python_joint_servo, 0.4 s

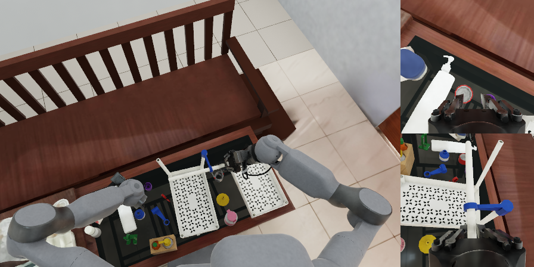R joints 1 44 -46 94 13 -18 -55, 487 -33 276, 10 54 -83, 94 22 25, 16. L joints -32 -31 106 -105 -158 -21 -44, 438 369 158, 32 21 -92, 73 -68 10, 32. Camera 65 52 1461, 44 -1 -90, -3 -100 -1
right.servo_j([0.019, 0.763, -0.808, 1.646, 0.234, -0.319, -0.956])
right.gripper.move(0.016)
left.servo_j([-0.559, -0.543, 1.858, -1.837, -2.751, -0.369, -0.762])
left.gripper.move(0.032)

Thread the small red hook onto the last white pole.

right.gripper.move(0.000)
left.servo_j([-0.421, -0.622, 1.756, -1.824, -2.759, -0.433, -0.776])
left.gripper.move(0.031)
